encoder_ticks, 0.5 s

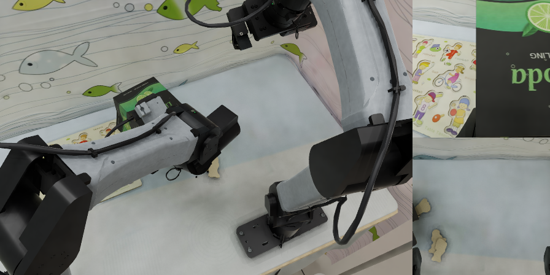R joints -13 77 98 -84 -6 -11, 273 -278 312, 47 -1 -88, -1 -100 1, 98. L joints -67 106 76 -63 -56 -84, 256 -16 140, 75 36 -55, 33 -93 -14, 2. Camera -120 11 709, 48 -22 -85, -41 -91 0
1898,2924,3168,1089,1985,1917,98,1284,3258,2917,1327,1407,1089,2

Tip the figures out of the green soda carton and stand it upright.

1898,2924,3168,1089,1985,1917,98,1356,2960,2883,1229,1875,1080,0
